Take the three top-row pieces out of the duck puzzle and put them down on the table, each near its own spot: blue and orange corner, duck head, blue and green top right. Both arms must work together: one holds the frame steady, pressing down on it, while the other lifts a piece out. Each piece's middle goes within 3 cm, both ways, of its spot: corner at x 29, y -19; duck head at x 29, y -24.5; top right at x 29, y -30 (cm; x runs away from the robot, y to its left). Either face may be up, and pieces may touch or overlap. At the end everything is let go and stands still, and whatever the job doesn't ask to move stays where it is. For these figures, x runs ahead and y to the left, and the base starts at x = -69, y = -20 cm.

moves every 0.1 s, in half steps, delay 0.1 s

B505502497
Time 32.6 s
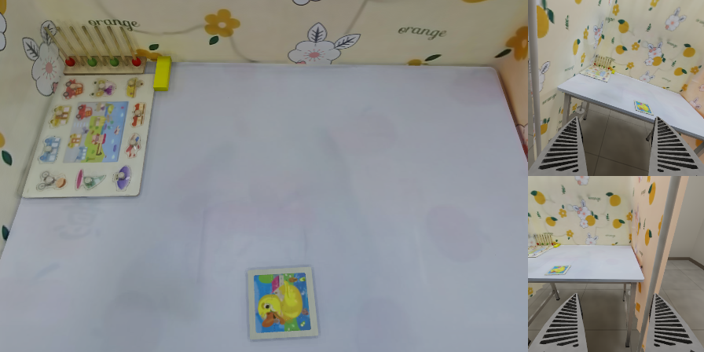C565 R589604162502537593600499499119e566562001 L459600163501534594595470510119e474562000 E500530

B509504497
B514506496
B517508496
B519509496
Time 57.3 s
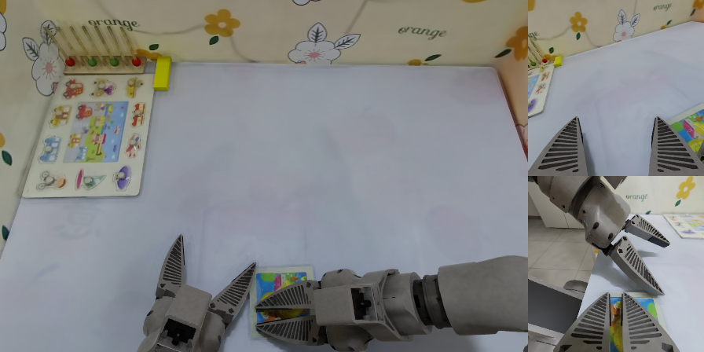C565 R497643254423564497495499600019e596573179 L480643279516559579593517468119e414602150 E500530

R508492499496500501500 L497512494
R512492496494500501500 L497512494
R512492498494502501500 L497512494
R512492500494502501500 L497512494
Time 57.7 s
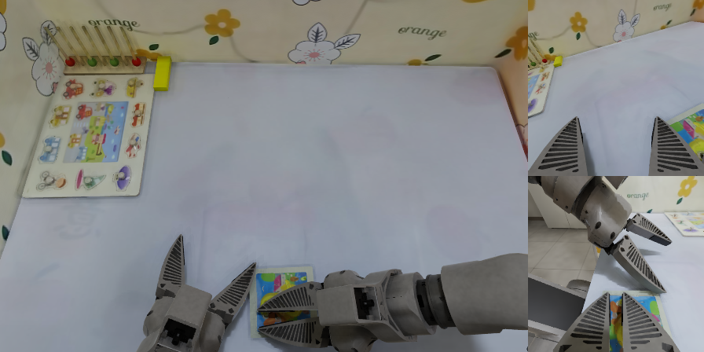C565 R498643253423564495495501600020e596572179 L480643279516559579593517468119e414602150 E500530

R512492500492500499500 L497512494
R512492500492500499500 L497512494
R504492501e505488509 L497512494
R500494502e505490505 L497512494
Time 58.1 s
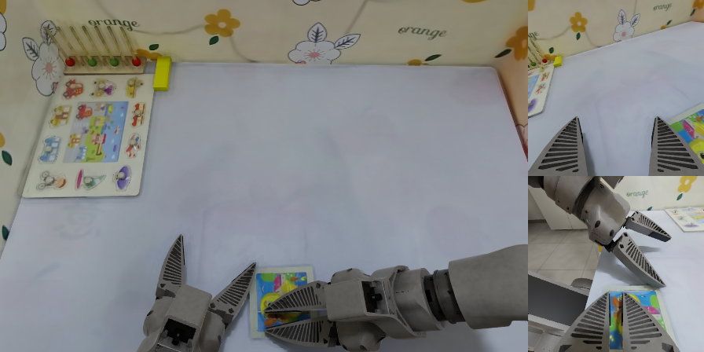C565 R500643252424564492495506600020e596572180 L480643279516559579593517468119e414602150 E500530

R501490508 L497512494
R501494504 L497512494
R501494504 L497512494
R499494504 L497512494
R498494502 L497512494
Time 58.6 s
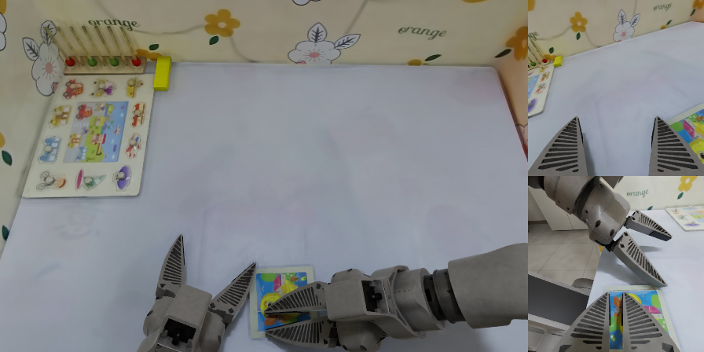C565 R500643252424564492495507600020e597571181 L480643279516559579593517468119e414602150 E500530

R500496502 L497512494
L497512494
L497512494
L497512494
L497512494
L497512494
R494500503504500501492 L497512494
R491502507508500501492 L497512494
R489504508510500501495 L497512494
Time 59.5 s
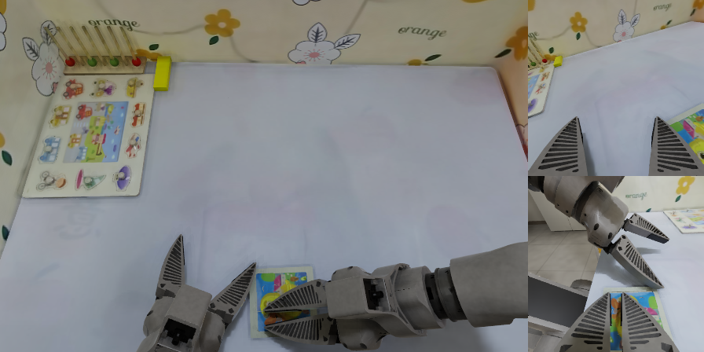C565 R500642254423564494496504600012e597571181 L480643279516559579593517468119e414602150 E500530

R489506506510500499500 L497512494
R492506501506500499500 L497512494
R496508499 L497512494
R500512498 L497512494
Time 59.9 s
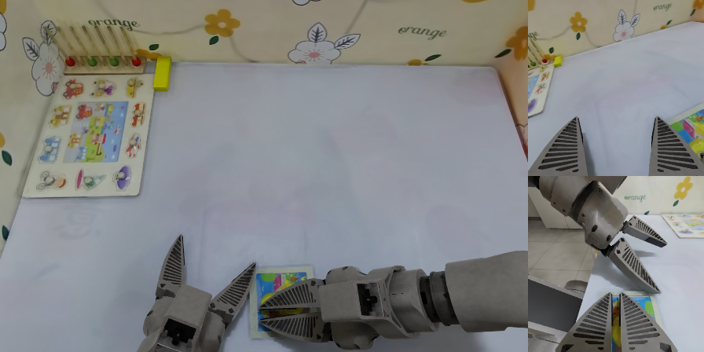C565 R498642254423564497496500600012e597571180 L480643279516559579593517468119e414602150 E500530

R500514500 L497512494
R500516498 L497512494
R500512498 L497512494
R499510496 L497512494
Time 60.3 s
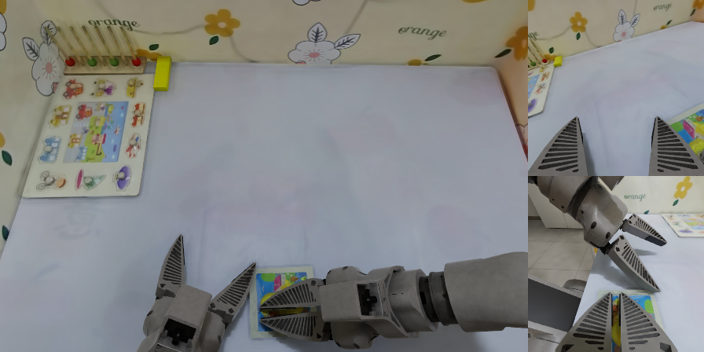C565 R498643255423564497496499600012e597571180 L480643279516559579593517468119e414602150 E500530

R499508496 L497512494
R499508496 L497512494
R499508496 L497512494
R497506496 L497512494
R499506496 L497512494
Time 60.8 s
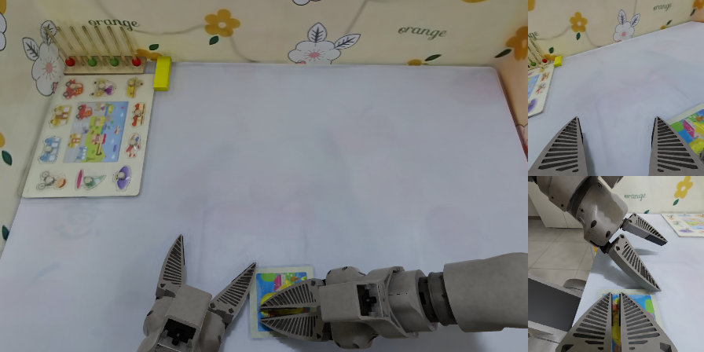C565 R498643255423564497496499600012e596572180 L480643279516559579593517468119e414602150 E500530

R500504498 L497512494
R500504498 L497512494
R502504498 L497512494
R502504498 L497512494
L497512494
L497512494
L497512494
L497512494
L497512494
L497512494
R502502498500500500506 L497512494
R502502498500500500506 L497512494
R502504498500500500505 L497512494
R502504500 L497512494
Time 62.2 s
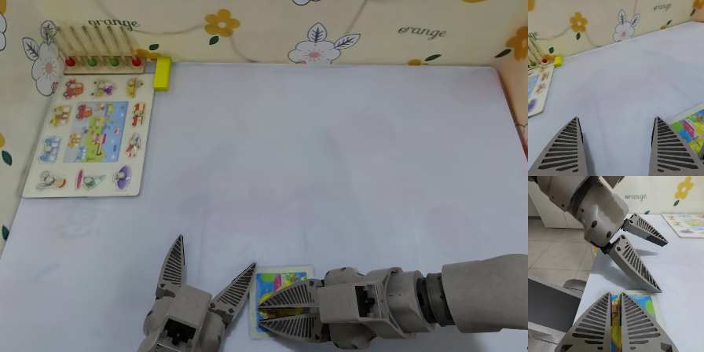C565 R498643255423564497496499600015e596572180 L480643279516559579593517468119e414602150 E500530

R504504499 L497512494
R504504499 L497512494
R504502499498500498505 L497512494
R502502500498500498505 L497512494
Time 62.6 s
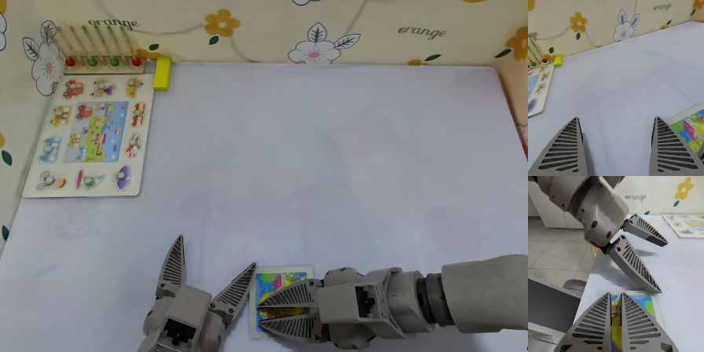C565 R498643255423563498496499600016e596572180 L480643279516559579593517468119e414602150 E500530

R502502498500500498507 L497512494
R502500498500500498506 L497512494
R502500498500500498507 L497512494
R502498500498500500505 L497512494
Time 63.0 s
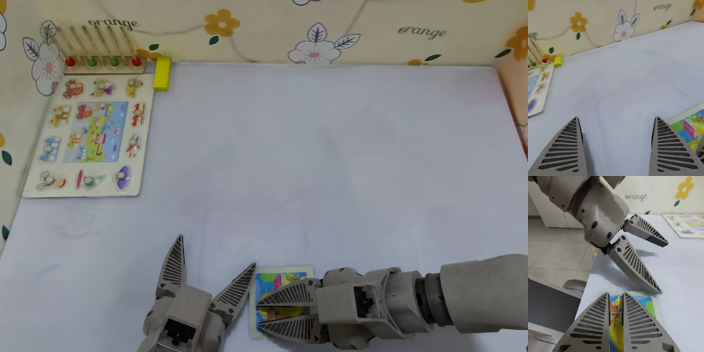C565 R497643254423564497495499600023e596572180 L480643279516559579593517468119e414602150 E500530

R502496500498500500507 L497512494
R502494500500500500505 L497512494
R504492499 L497512494
R504490501 L497512494
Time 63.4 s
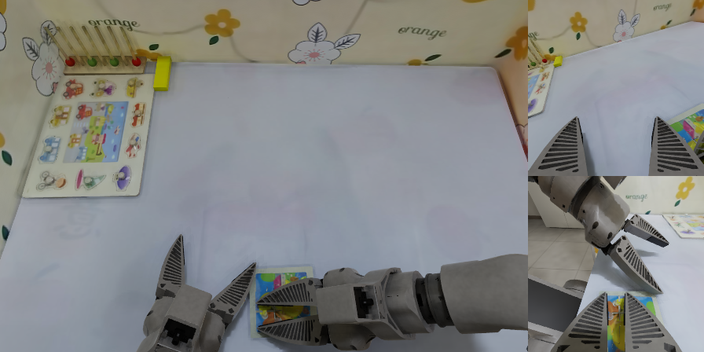C565 R498643254423564497495499600028e596572180 L480643279516559579593517468119e414602150 E500530

R508490501496502499492 L497512494
R510490499492502499492 L497512494
R508490499494500501495 L497512494
R508492501494500501500 L497512494
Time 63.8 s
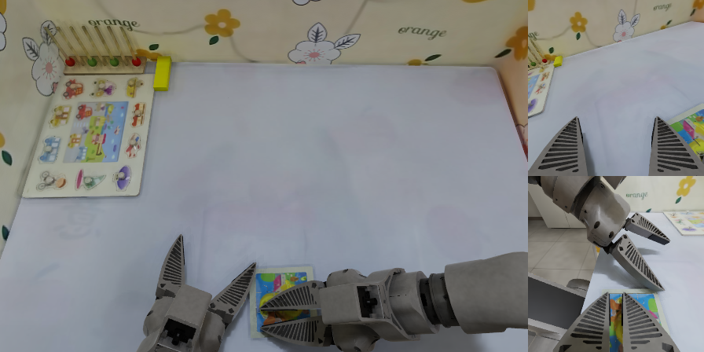C565 R499643253424565495496502600020e597571180 L480643279516559579593517468119e414602150 E500530

R508492499492500501500 L497512494
R504492499492500501500 L497512494
R500494502e503488510 L497512494
R498492502e505488505 L497512494
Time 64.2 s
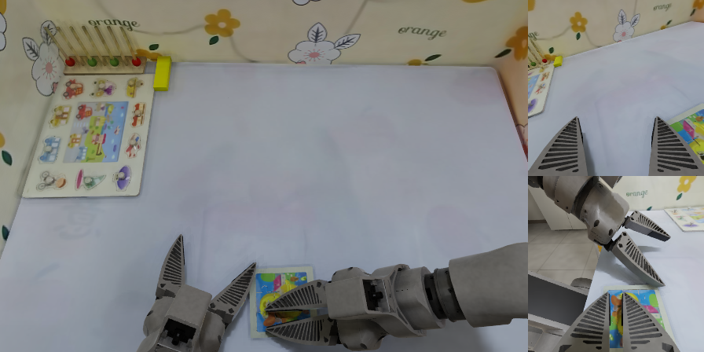C565 R500643252424564492495507600020e596571181 L480643279516559579593517468119e414602150 E500530

R503490508 L497512494
R501492506 L497512494
R501492506 L497512494
R501494504 L497512494
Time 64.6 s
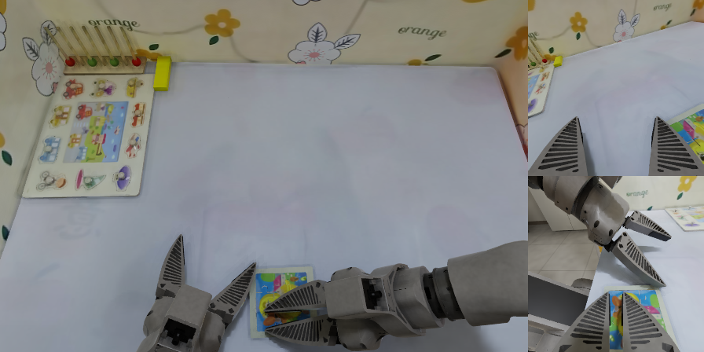C565 R500643253424564492495507600020e597570182 L480643279516559579593517468119e414602150 E500530

R501494504 L497512494
R500496502 L497512494
L497512494
L497512494
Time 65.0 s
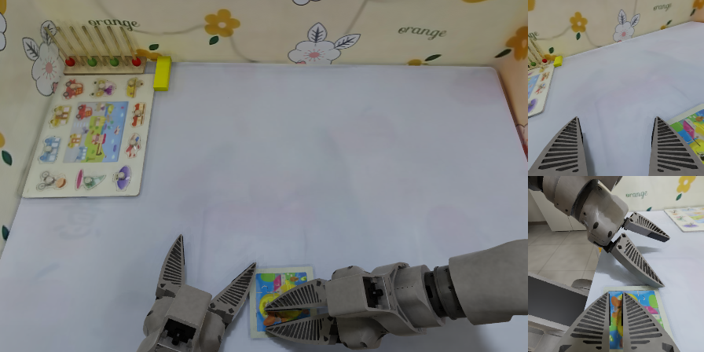C565 R500642253424564492495507600020e596570182 L480643279516559579593517468119e414602150 E500530

L497512494
L497512494
L497512494
R494500501 L497512494
R486502504 L497512494
R483502507498500500500 L497512494
R483506507 L497512494
R490510503 L497512494
R496512499 L497512494
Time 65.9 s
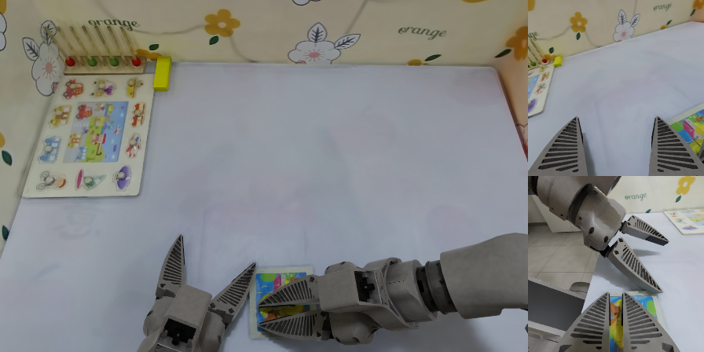C565 R498642254423563492495507600020e595570184 L480643279516559579593517468119e414602150 E500530

R500514498 L497512494
R500514500 L497512494
R500512502 L497512494
R500510500e501492508 L497512494
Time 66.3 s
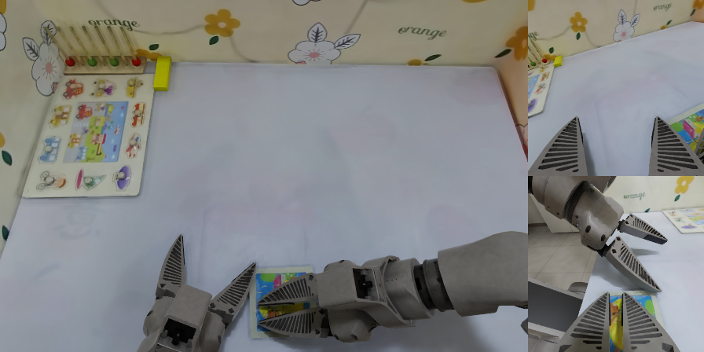C565 R498643255423563492496507600020e595570185 L480643279516559579593517468119e414602150 E500530

R500508500e501490510 L497512494
R503506510 L497512494
R501504508 L497512494
R496504503 L497512494
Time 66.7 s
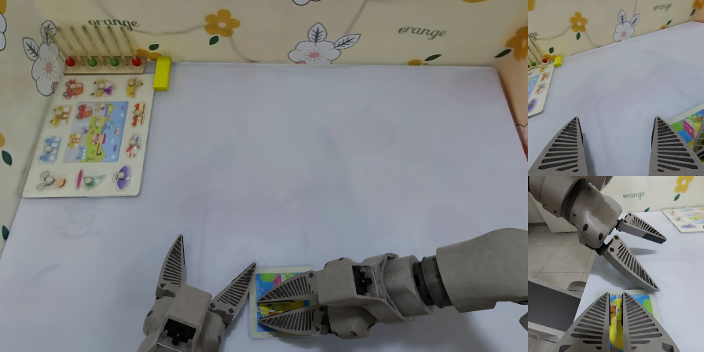C565 R498643256423564492495507600020e595570186 L480643279516559579593517468119e414602150 E500530

R496500503 L497512494
R498498502 L497512494
R500498500 L497512494
R498496498 L497512494
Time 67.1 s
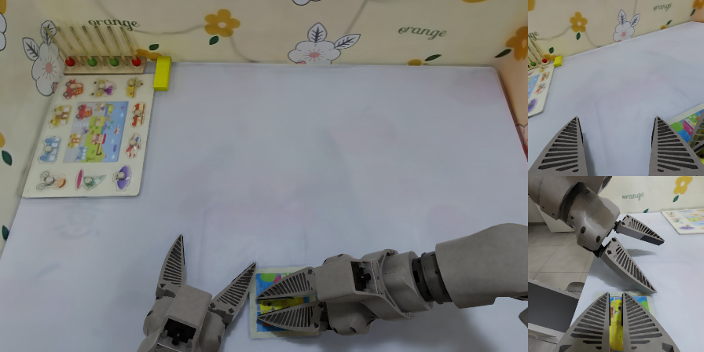C565 R498642257423564492495507600020e595569186 L480643279516559579593517468119e414602150 E500530

R501498492 L497512494
R506500487 L497512494
R507504491 L497512494
R505504489e511488494 L497512494
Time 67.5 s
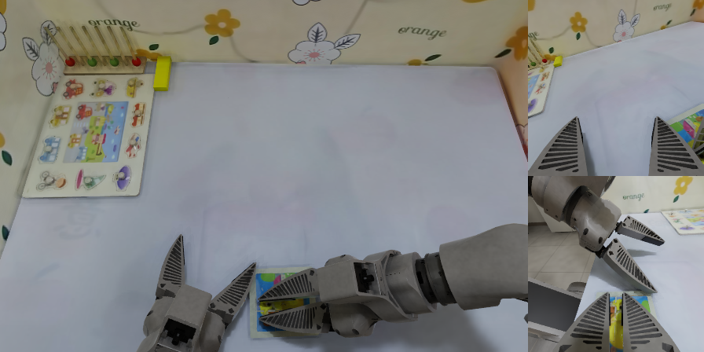C565 R498641256424564492495507600020e595569186 L480643279516559579593517468119e414602150 E500530

R502504486e513488492 L497512494
R505500493 L497512494
R505502491502500500500 L497512494
R505504489 L497512494
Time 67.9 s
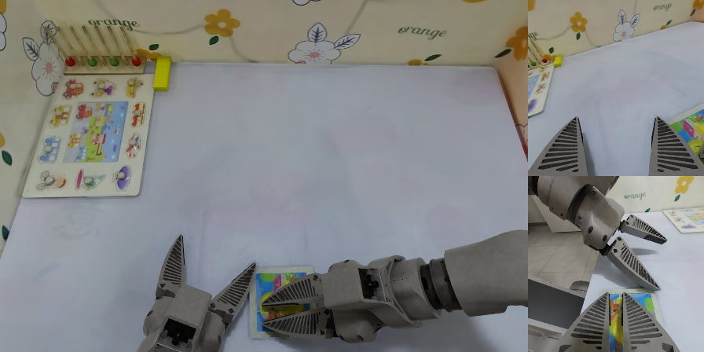C565 R500641255423564492495507600020e597567185 L480643279516559579593517468119e414602150 E500530

R504506487 L497512494
R501506490 L497512494
R499506492 L497512494
R497506494 L497512494
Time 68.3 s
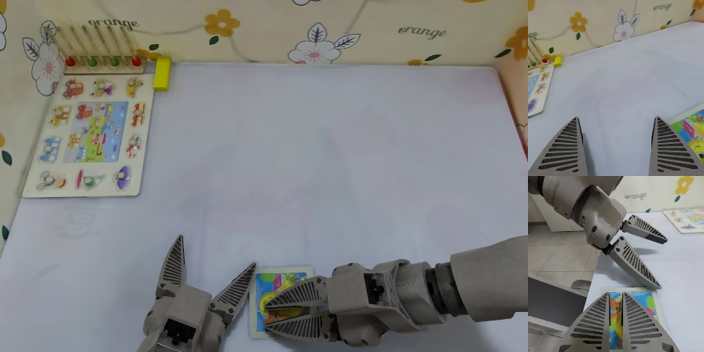C565 R500641254424564492495506600020e598566184 L480643279516559579593517468119e414602150 E500530

R497506494 L497512494
R497506494 L497512494
R497506494 L497512494
R497504496 L497512494
R498504498 L497512494
R500502498 L497512494
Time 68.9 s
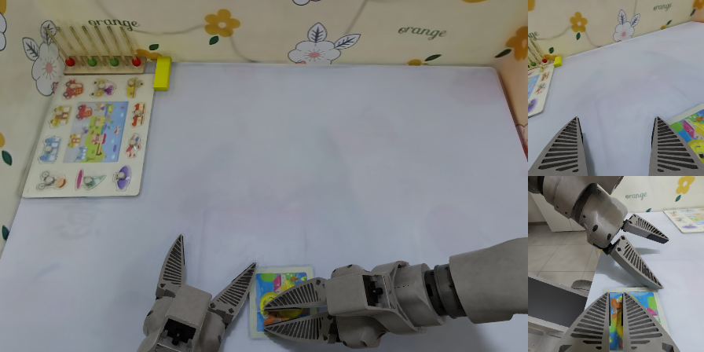C565 R500642253424564492495507600020e598567183 L480643279516559579593517468119e414602150 E500530

L497512494
L497512494
L497512494
L497512494
R500504498 L497512494
R500508498 L497512494
R502508498 L497512494
R502508500 L497512494
R502508502 L497512494
R502508502 L497512494
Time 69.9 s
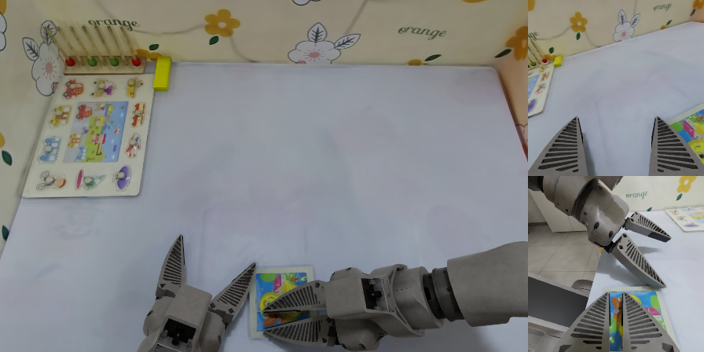C565 R500643252423564492495507600020e598567183 L480643279516559579593517468119e414602150 E500530

R502510502 L497512494
R504510501 L497512494
R504508501 L497512494
R504506501 L497512494
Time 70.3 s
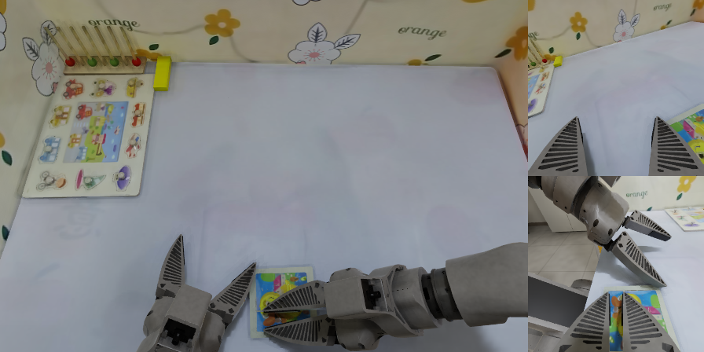C565 R500644253423563492495507600020e598567183 L480643279516559579593517468119e414602150 E500530

R504506501 L497512494
R504506501 L497512494
R504506501 L497512494
R504506499 L497512494
R504506499 L497512494
R504506501 L497512494
R504506501 L497512494
R504506499 L497512494
R504504499 L497512494
R504504499 L497512494
R504506499 L497512494
R504506501502500498495 L497512494
R504506501502500498495 L497512494
R504506501 L497512494
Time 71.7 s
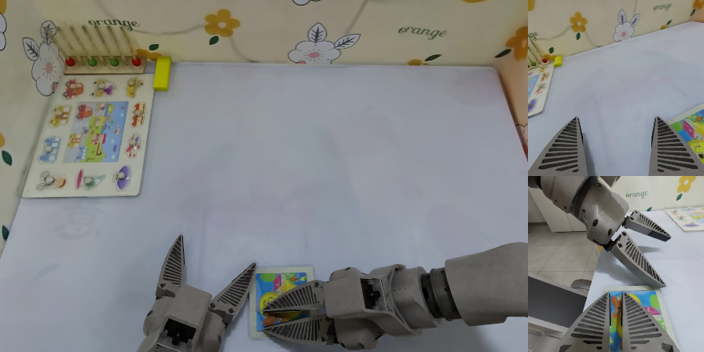C565 R500644253423563492495506600018e598568183 L480643279516559579593517468119e414602150 E500530

R506506499 L497512494
R506506499 L497512494
R506506499 L497512494
R506504499508500499500 L497512494
R506504497516500500500 L497512494
R506504497520502499500 L497512494
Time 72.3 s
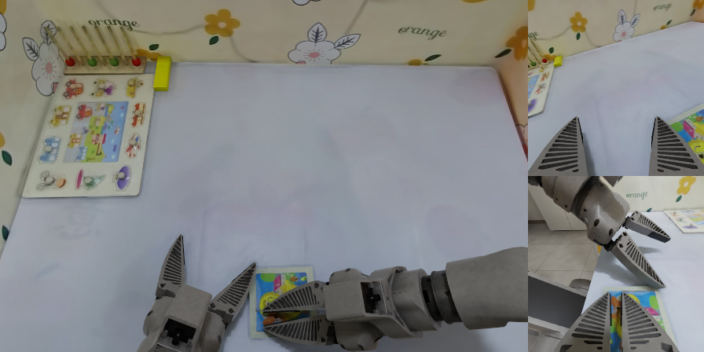C565 R500643253423563496495501600017e599567181 L480643279516559579593517468119e414602150 E500530

R506504497520502499500 L497512494
R508504497520500499500 L497512494
R507502495520500499500 L497512494
R508502497520500499500 L497512494
